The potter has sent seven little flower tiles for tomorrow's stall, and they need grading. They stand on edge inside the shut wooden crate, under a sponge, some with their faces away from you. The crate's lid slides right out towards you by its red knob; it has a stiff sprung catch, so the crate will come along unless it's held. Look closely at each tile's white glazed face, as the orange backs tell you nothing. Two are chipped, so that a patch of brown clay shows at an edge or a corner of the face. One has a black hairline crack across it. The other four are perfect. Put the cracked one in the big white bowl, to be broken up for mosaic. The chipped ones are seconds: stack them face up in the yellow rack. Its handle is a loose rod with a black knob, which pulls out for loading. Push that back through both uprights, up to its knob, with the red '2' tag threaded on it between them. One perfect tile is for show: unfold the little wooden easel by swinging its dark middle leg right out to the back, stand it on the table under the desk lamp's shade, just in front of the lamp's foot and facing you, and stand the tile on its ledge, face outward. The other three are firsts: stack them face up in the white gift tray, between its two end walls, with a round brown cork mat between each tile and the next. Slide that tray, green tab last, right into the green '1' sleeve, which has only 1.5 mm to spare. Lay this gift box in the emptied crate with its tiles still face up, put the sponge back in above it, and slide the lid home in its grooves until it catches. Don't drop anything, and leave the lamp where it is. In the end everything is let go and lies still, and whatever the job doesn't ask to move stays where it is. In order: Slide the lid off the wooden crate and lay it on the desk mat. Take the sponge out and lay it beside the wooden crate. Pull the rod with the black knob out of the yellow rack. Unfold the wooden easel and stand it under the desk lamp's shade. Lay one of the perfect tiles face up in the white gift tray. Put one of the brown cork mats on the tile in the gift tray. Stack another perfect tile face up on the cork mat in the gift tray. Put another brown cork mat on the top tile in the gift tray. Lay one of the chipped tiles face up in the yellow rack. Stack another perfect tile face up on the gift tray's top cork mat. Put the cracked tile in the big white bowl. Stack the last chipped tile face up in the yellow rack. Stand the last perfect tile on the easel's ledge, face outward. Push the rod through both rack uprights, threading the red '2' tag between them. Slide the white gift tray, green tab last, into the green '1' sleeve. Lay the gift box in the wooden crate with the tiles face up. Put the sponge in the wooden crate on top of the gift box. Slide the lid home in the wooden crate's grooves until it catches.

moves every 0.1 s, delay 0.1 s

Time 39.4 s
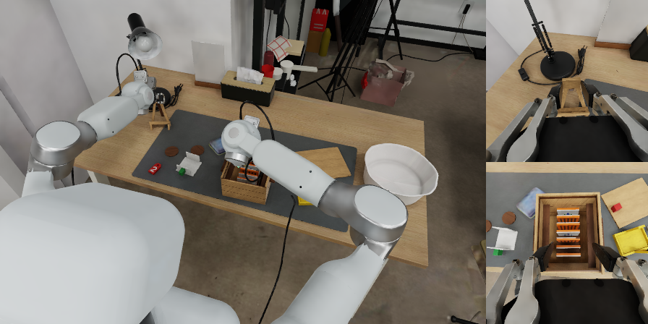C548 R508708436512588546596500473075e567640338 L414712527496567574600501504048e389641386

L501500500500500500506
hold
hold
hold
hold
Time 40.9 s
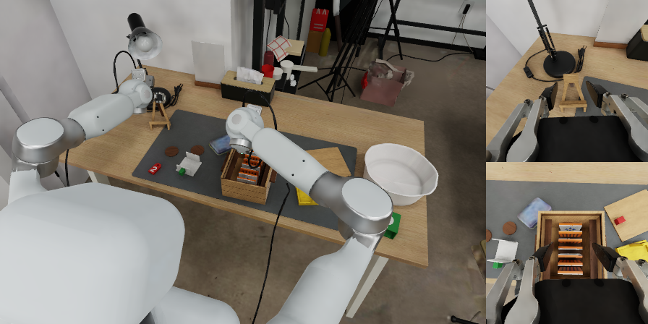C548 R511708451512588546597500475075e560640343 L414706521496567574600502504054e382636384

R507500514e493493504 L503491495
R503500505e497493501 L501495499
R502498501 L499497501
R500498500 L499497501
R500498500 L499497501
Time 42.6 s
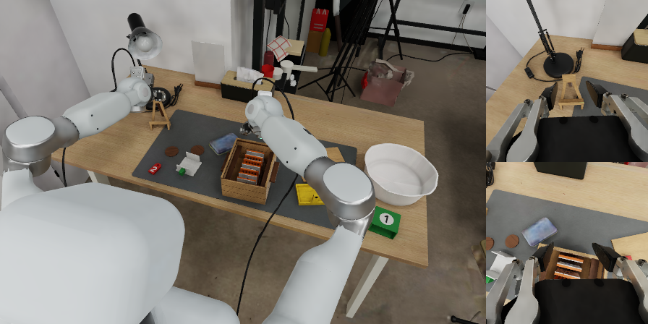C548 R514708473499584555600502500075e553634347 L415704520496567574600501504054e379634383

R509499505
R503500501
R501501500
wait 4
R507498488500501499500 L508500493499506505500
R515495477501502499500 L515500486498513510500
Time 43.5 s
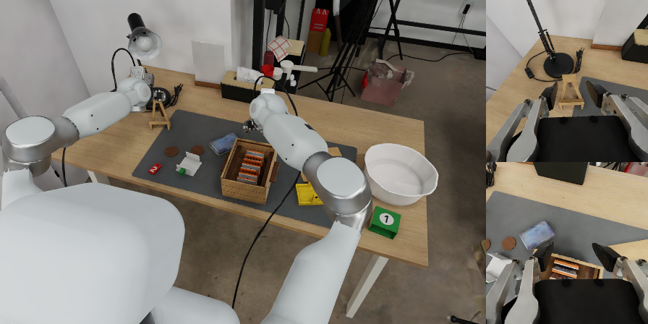C548 R517708472501584555600500499075e556629344 L416703519496567574600504501054e378633382

R525490463503503500500 L526501475496521517500
R528488452504503501500e548479458 L531502468496525522500
R529487446503502501500e546479453 L536502465496527523500
R530488446503502499500 L536503464495528523500
R530489447503503500500 L535502465495528524500e513465496
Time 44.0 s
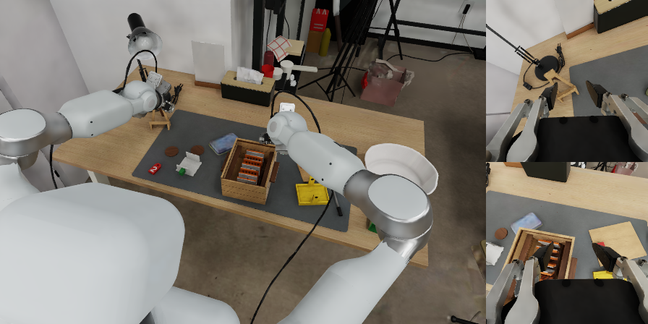C548 R534702451505580560600500492075e575624326 L430704505503571570583537459054e378623380

R529489446503503500500 L537501465496528523500e520461496
R531488447504503499500 L535500464497528524521
R530488447504503499500 L532501463497528523521
R530489447503503500500 L535502462497529522516
R530487448503503500500 L536502463497529522505e535462491
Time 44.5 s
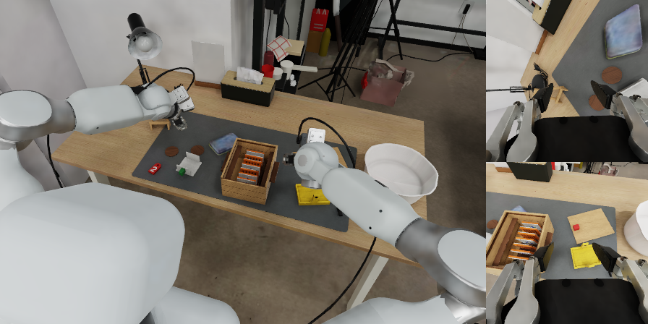C548 R551697424509576564599500486075e590624299 L447704487507577564532558426074e388606377

R524490459503503500500 L537502462498529521500e540461489
R515493471 L535500462499530522500
R506497486 L533502461498530521500
R502498496 L535502461498530520500
L534501463499529520500
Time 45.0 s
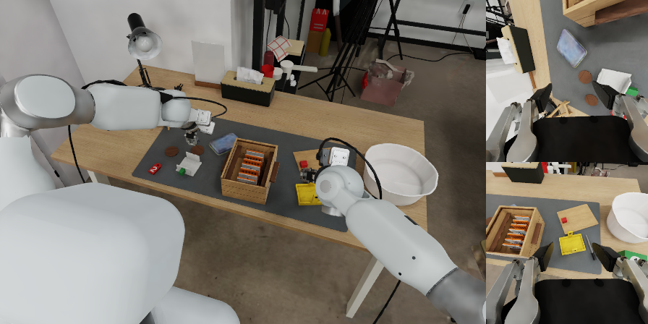C548 R558694412511574566599501483075e595627282 L466704468511582556468556424075e404592372

L534502463499530520500
Re498492500 L535503464499531519500e517495496
Re498491500 L533504465499530518500e510501500
L537506464498530516500
L536508463498532517500
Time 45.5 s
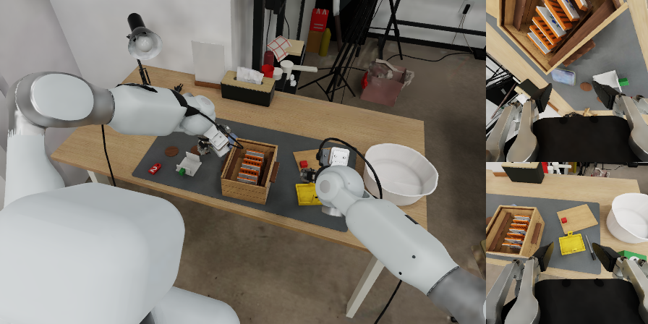C548 R559694412511574566599500483075e595625282 L483705451511587549417535456075e415588369

L534506465499532516500e513504502
L532505468500532516500e506509507
L535509465498531515500
Re498491501 L535509464498532515500
Re498491501 L527506474499525512500e509513508
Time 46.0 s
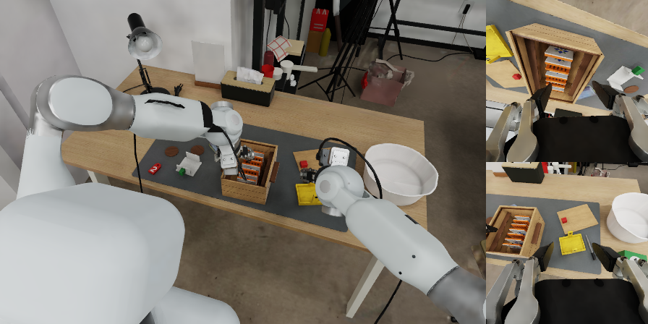C548 R558694412511574566599501483075e595624282 L500707434511591541401504516075e423589370

L519504483500517508500e498517514
L512504489498507502500
L506503494
L501502499
L500503498
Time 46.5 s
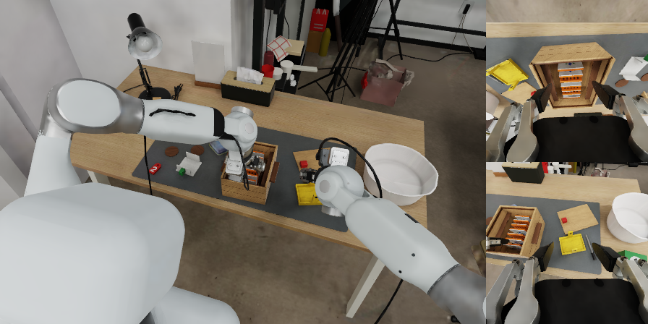C548 R558694412511574566599500483075e595623282 L504707431511591539403500526075e425592371

L500503498
L500503498
L500502498
hold
hold
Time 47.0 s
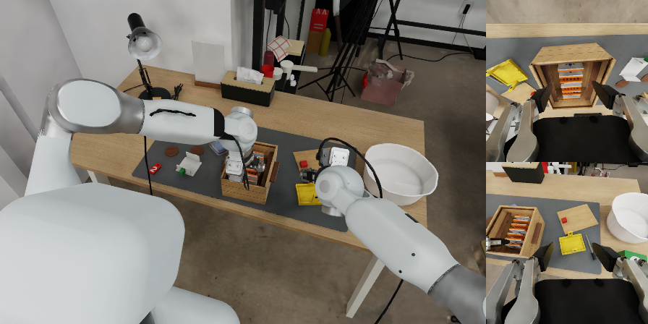C548 R558694412511574566599501483075e595623282 L504708430511592539403500526075e425594373

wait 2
L500509501
L500517503
L499527504e493529519
L499531506e490537524
L502531501
L502525500
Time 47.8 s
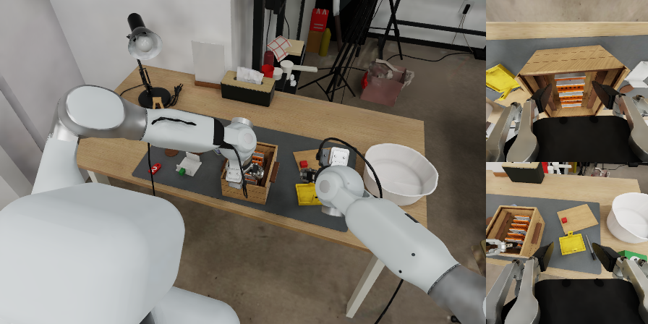C548 R558694412511574566599501483075e595623282 L503720432510592538403500526075e423603378

L501516502e493523512
L499512502e489525512
L502506500500500499460
L502501500500500500460
L500499501500500500460
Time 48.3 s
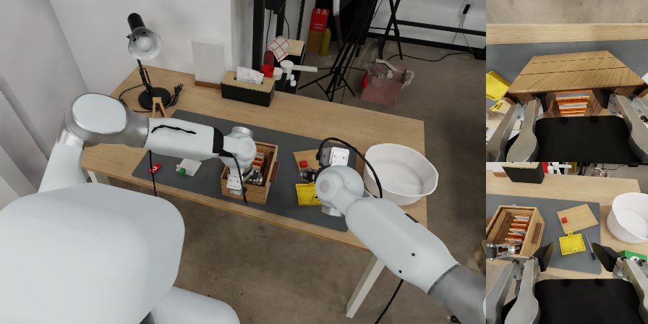C548 R558694412511574566599501483075e595623282 L504726432510592539404500526066e421611382

L501499501500500500460
L501499501501500500460
hold
hold
hold
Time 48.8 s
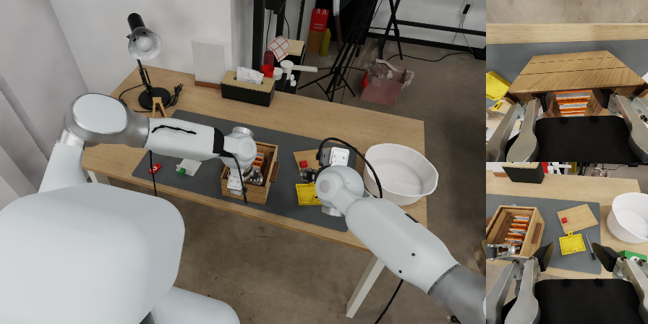C548 R558694412511574566599501483075e595623282 L504726432510592539404500526066e421611382

hold
L500494501
L500489501
L501481502e488502502
L501477502e485504503
L502473502
L502470502
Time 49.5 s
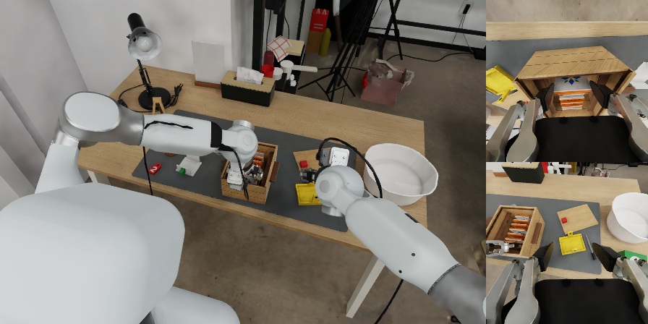C548 R558694412511574566599501483075e595623282 L504716432510592539404499527066e417610382

L501457503
L500447503500499498490e483491497
L495453507501490493490e474498500
L491466508500482488490
L483481505500477485490
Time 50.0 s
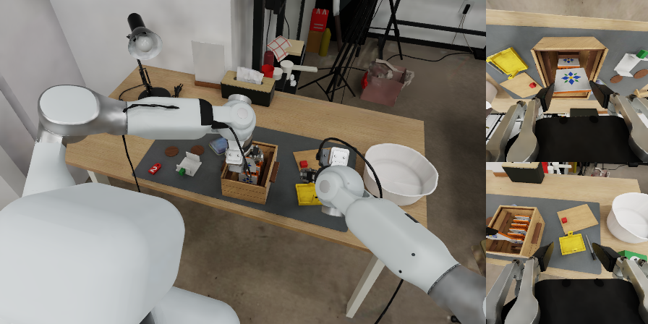C548 R558694412511574566599501483075e595623282 L501697435513590542401510509066e407607381

L480484507501473483490
L478490506500472482490
L480490506500472482490
L478492506499472481490
L478494506498472481490e464521500
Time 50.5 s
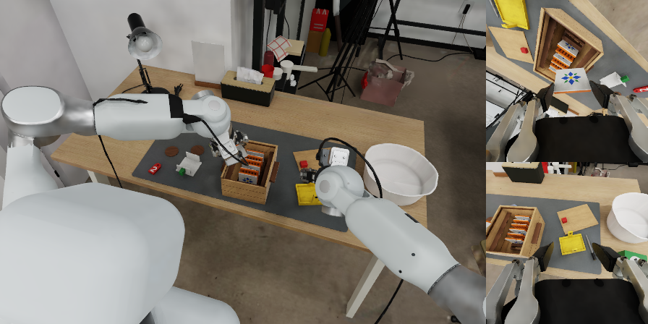C548 R558694412511574566599501483075e595623282 L491691438517585550415538464066e393609380

L476497506498473480490e463527500
L478498506498474479490
L476499506497474479490
L476500507497473478490
L464495516500469479490e502420459
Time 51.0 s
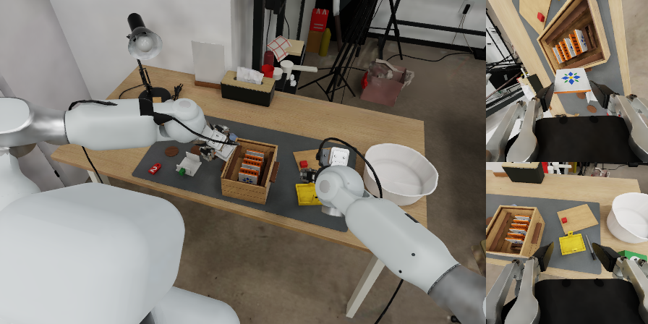C548 R558694412511574566599501483075e595623282 L484691439525581552455558432066e379611376

L454496522499464476490e491448465
L450501522498462474490e477480476
L452506519497464474490e464509488
L461515512496471476490
L473521507496475476490
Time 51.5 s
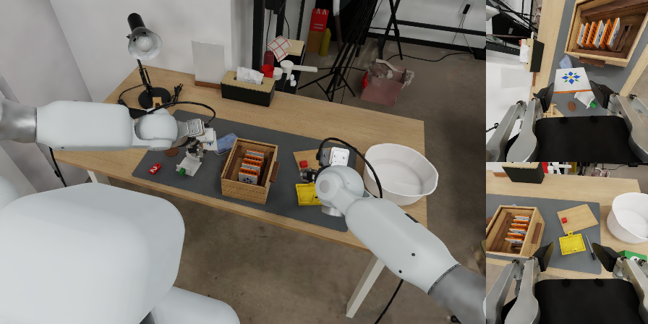C548 R558694412511574566599501483075e595623282 L465693449526572565529558424066e369603367

L478528505495477475490e473531499
L478531505495478475490e478527498
L474537506494477475490
L474543505494477474490
L476545505494478474490
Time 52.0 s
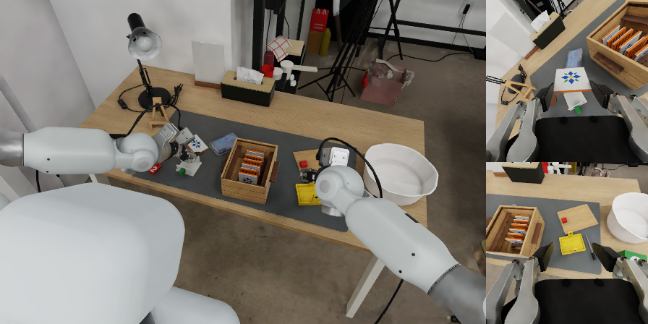C548 R558694412511574566599501483075e595623282 L456706453530564570575530440066e358618367

L476545505493478474490
L480535505495483480490
L484526504497487487490e491526498
L492513502498493493490e495516498
L496506501499498498490
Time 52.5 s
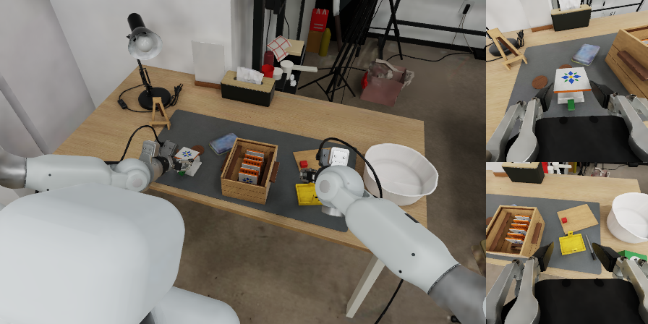C548 R558694412511574566599501483075e595623282 L449721454531560574592500461066e352632366

L499500502
L499499502
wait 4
L499507500498499500490
L498514500496499501490
L499519500497500501490
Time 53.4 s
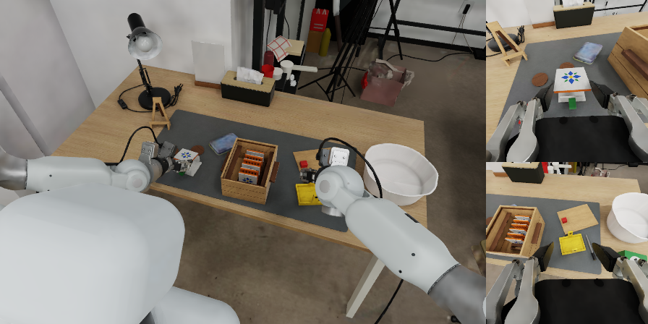C548 R558694412511574566599501483075e595623282 L448723455530562573593500462066e352634366

L500520501
L501516504502500500490
L503510507505500499490
L502510505509500497490
L499515499512500495490
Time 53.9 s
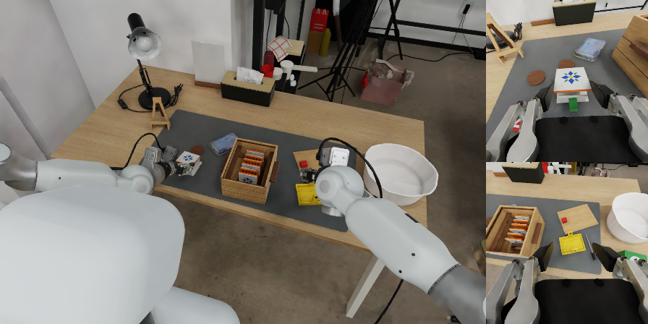C548 R558694412511574566599501483075e595623282 L450727458532554578592500462066e355638369

L497521494511500495490e500526501
L498522494510500496490e502527502
L498520496506500498490
L499521497
L500512499
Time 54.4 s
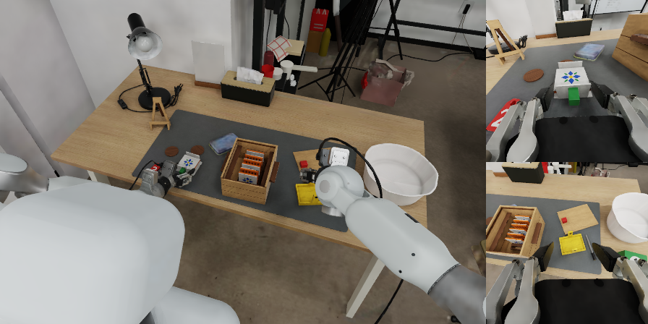C548 R558694412511574566599501483075e595623282 L449736457535541584592500462066e356647370

L500505499
L500501500500500500514
L500501500500500500513
L501501499500500500512
L501501499
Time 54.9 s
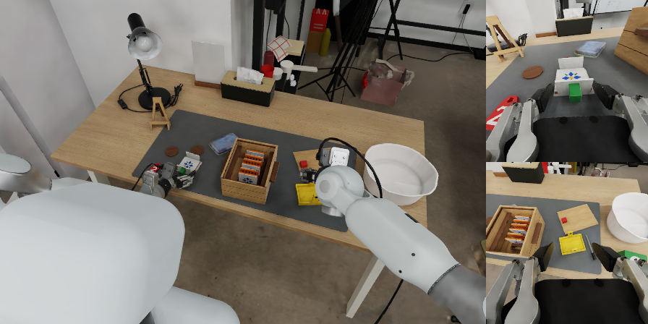C548 R558694412511574566599501483075e595623282 L449737457535541585592500462078e357647370

hold
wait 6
L499491496
L497482492
L496471496497500501500
L498466499494500502500
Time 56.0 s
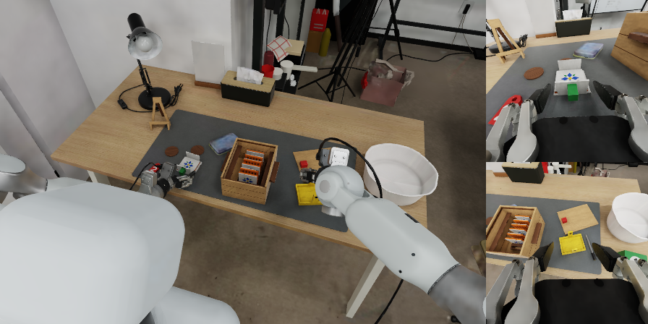C548 R558694412511574566599501483075e595623282 L448733454534544583592501462078e356644370

L506470519484500506494
L513481535475500510494e517477513
L516474550475500511495e536478526
L514477552474499511500
L509480545480498508500
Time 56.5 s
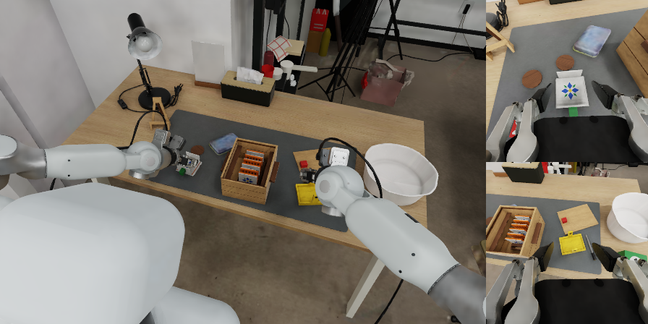C548 R558694412511574566599501483075e595623282 L453728464524582553592500460073e363634374

L505482539487497506500
L498492521494498503500
L500493512e510493503
L497497504e502494500
L498496503
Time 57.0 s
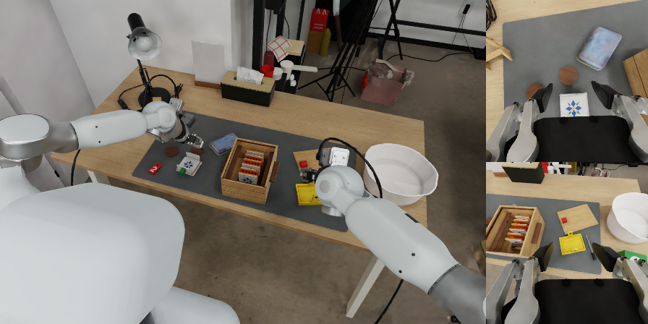C548 R558694412511574566599501483075e595623282 L455725474518588543592500461073e377629381

L500496502
L500497502
L500497501
L500498501
hold
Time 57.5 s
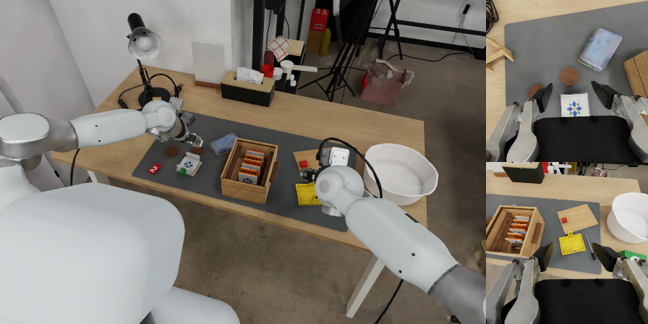C548 R558694412511574566599501483075e595623282 L455724474519588544592500462073e377629381

hold
hold
L501507503
L501515506
L501527508
L500533510e521507509
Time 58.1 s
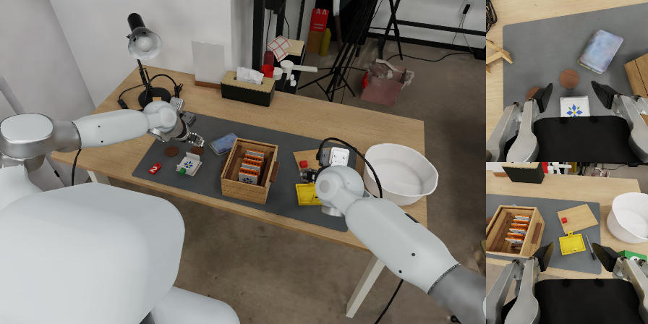C548 R558694412511574566599501483075e595623282 L456728477519588544592499462073e380630382

L501530509e522504508
L498524509
L499516507
L499513504
L500507502500500501460e509499502
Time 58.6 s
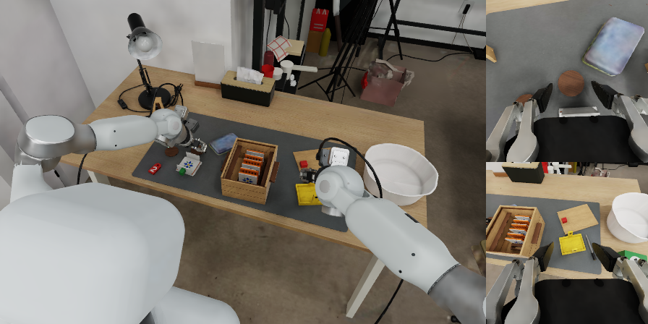C548 R558694412511574566599501483075e595623282 L457737480519588544592499462073e386633385

L499504500500500501460e507497501
L499501500500500501460
L498503499499500501460
L499503499499500501460
L499502499500500500460
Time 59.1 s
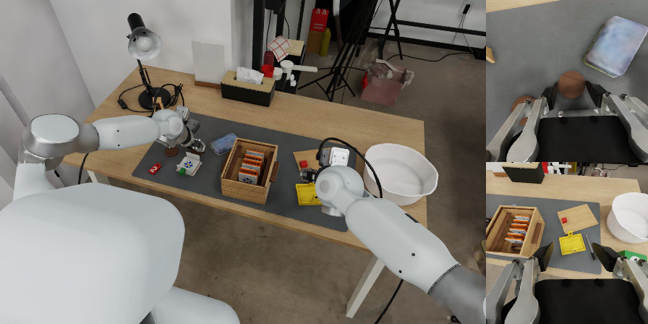C548 R558694412511574566599501483075e595623282 L457738481518588544592500462053e388632385

L499502499
L498502498
L498502499
L499502499
L499502499
L499502499
L499502499
L499502499
L499493499
L499485499
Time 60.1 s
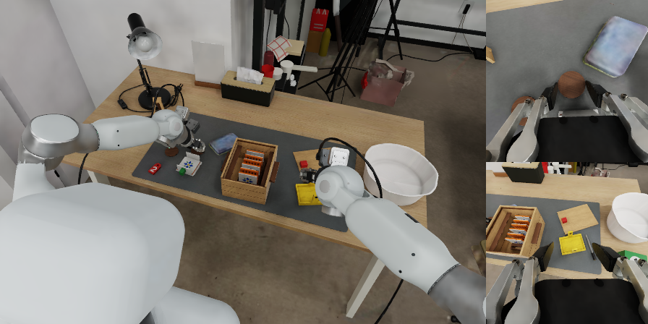C548 R558694412511574566599501483075e595623282 L457738480518588544592500462053e387630385

L499467495
L501450493
L497457475e474468484
L494472456e465472480
L492490454
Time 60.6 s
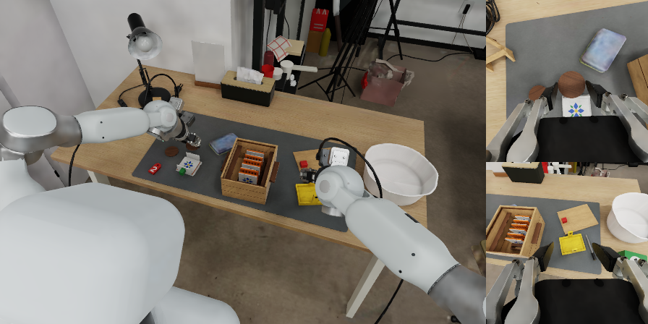C548 R558694412511574566599501483075e595623282 L452724470517588544593501463053e379623380

L497494465
L501494483
L503494496
L504494502
L503494503
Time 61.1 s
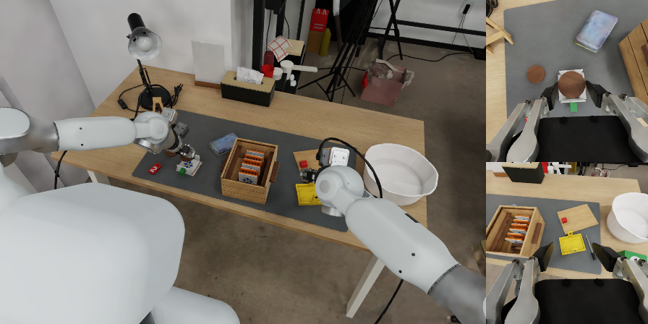C548 R558694412511574566599501483075e595623282 L451724460518588543592500462053e371619376

L503494503
L503494503
L502495503
L502497502
L501498501
hold
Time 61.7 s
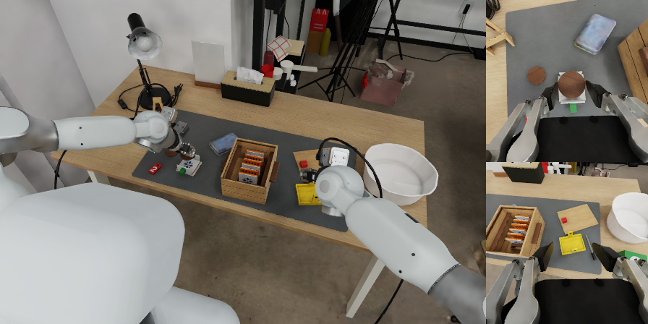C548 R558694412511574566599501483075e595623282 L451723461518588544592500462053e371619376

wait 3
L500506498
L500513497
L499521495
L497525494
L498524495
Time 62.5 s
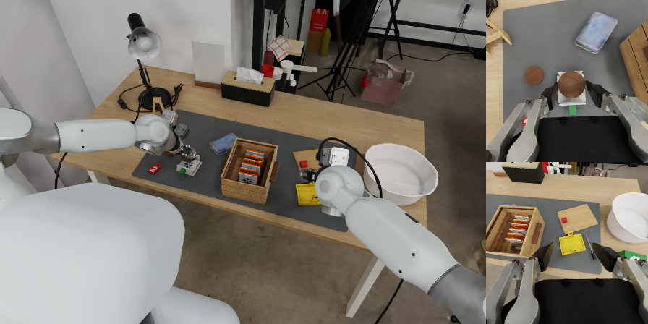C548 R558694412511574566599501483075e595623282 L451727461519587545593500462053e372621377

L499523496e508504505
L499518498e508501504
L497514499
L498508499
L498506499
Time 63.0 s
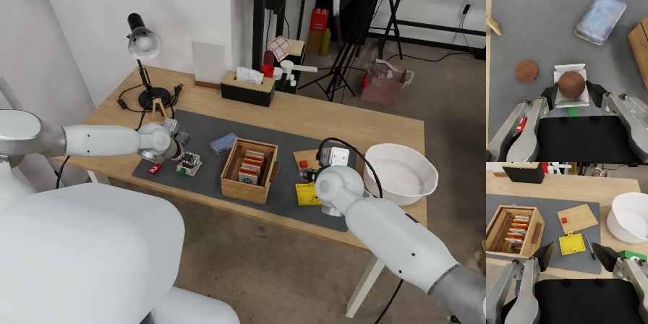C548 R558694412511574566599501483075e595623282 L451734460519588544593500462053e374622378

L499503499500500501514
L499503499500500501514
L499503498499500501512
L499503498499500500505
L499503499
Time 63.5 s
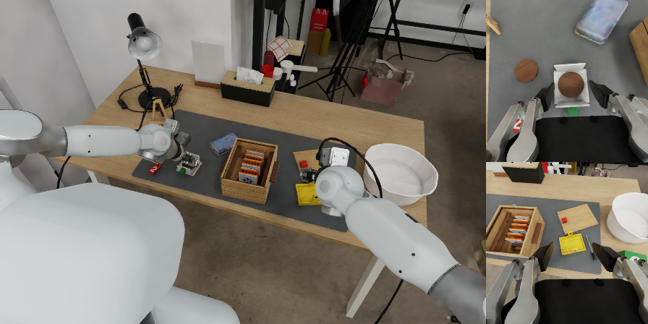C548 R558694412511574566599501483075e595623282 L451734460518588544592500462066e374622378

L498502500
hold
hold
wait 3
L499490499
L499479498
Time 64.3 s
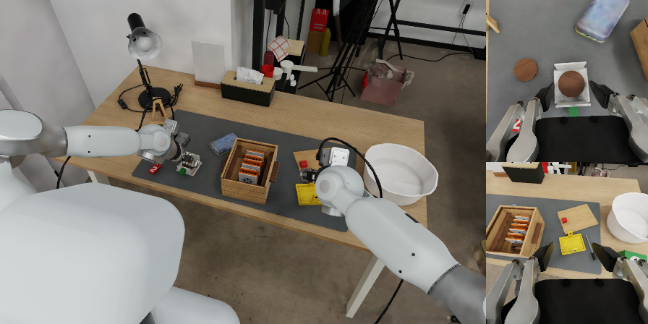C548 R558694412511574566599501483075e595623282 L451734460518588544593500462066e374621378

L504465496502505502500
L509458495503510505500
L517459493505520510500
L523462492507528514500
L526466489507531516500
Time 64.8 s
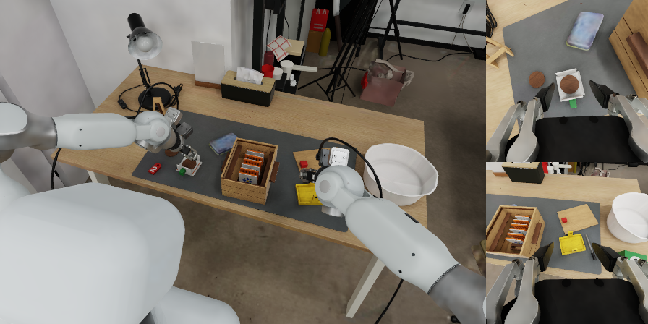C548 R558694412511574566599501483075e595623282 L455717457517588544578515440066e375611375

L524467490507531516500e525460492
L524471490507530516500e530457491
L521473491508530517500
L522479490507530516509
L523482489507530516509e537466488
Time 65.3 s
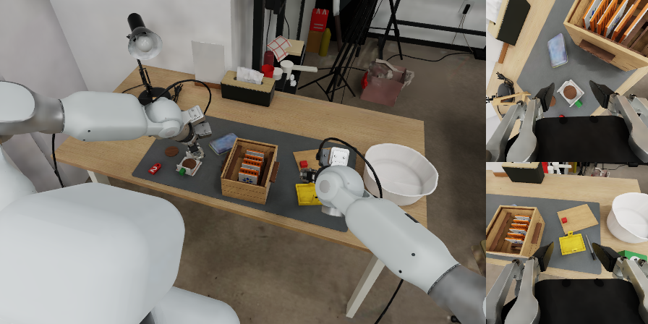C548 R558694412511574566599501483075e595623282 L466705451517587546527540413068e388596371

L525487490507530517507e545465486
L523489490508530518500
L523493491507529517500
L524496489507529517500
L525498490507530517500
